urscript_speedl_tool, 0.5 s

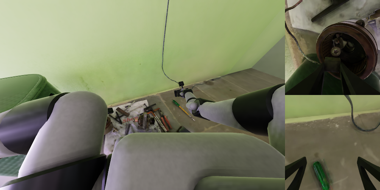R 401 596 627, 13 67 73, 98 -22 3, 89. L -343 601 321, -18 96 22, 44 28 -85, 26. Base. Camera 750, 0 71 70, 100 0 0

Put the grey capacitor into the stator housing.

speedl(in_tool([0.000, 0.000, 0.000, 0.00, 0.00, 0.00]), a=5) # right
rq_move(2) # right
speedl(in_tool([-0.009, 0.018, 0.051, -0.01, -0.04, -0.03]), a=5) # left
rq_move(201) # left
set_base([0.000, 0.000, 0.000])
